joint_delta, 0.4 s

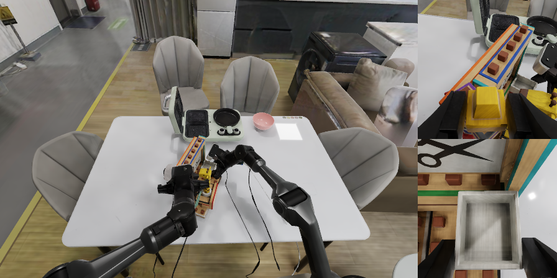R joints 23 136 -120 29 53 -55, 488 23 82, 23 52 -82, 92 -40 0, 52. L joints -56 73 -58 65 57 -88, 316 139 286, 89 9 -45, 12 -99 3, 31. Camera -74 79 875, 69 -4 -73, -3 -100 2

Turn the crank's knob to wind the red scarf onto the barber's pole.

R499519509488516500486 L486492515513515495486
